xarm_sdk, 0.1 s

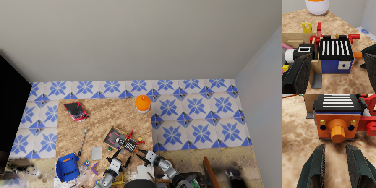R 256 2 16, 48 83 -28, 87 -50 0, 22. L 244 76 82, 83 -50 -26, -52 -86 0, 58. Camera 73 13 1146, 44 -3 -90, -3 -100 2
right.set_servo_cartesian([256.1, 1.5, 15.9, -179.0, -73.5, 58.9])
right.set_gripper_position(227)
left.set_servo_cartesian([243.7, 75.8, 81.7, -179.6, -74.7, -31.5])
left.set_gripper_position(601)

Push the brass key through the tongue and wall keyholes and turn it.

right.set_servo_cartesian([254.8, -6.5, 27.5, -181.5, -75.1, 61.4])
right.set_gripper_position(218)
left.set_servo_cartesian([243.6, 75.9, 81.6, -179.6, -74.7, -31.5])
left.set_gripper_position(603)
